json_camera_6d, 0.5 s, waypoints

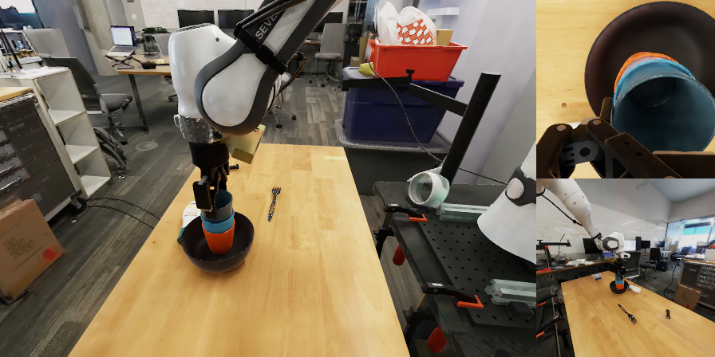R -114 60 584, 1 84 54, -15 53 -83, 77. Camera 507, 0 -84 -54
{"arm": {"position": [-0.114, 0.060, 0.584], "rotation": [0.989, 0.075, -0.129, -0.149, 0.533, -0.833], "gripper": 0.077}}

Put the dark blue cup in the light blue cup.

{"arm": {"position": [-0.121, 0.067, 0.590], "rotation": [0.989, 0.078, -0.127, -0.149, 0.533, -0.833], "gripper": 0.088}}
